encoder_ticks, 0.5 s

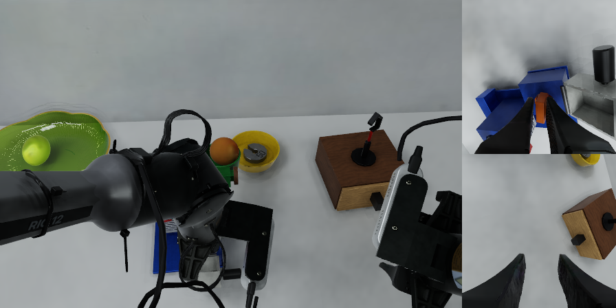R joints 35 65 -29 -19 24 -21, 244 -171 112, 60 17 -79, 77 -38 50, 34. L joints -41 105 -65 20 42 44, 309 67 58, 33 2 -94, -93 21 -32, 12. Camera 8 25 540, 69 0 -72, -3 -100 -3
2445,2791,1715,1830,2316,1813,34,1585,3243,1309,2280,2525,2547,12

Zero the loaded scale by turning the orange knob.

2445,2791,1715,1830,2316,1813,36,1583,3246,1305,2288,2528,2815,8
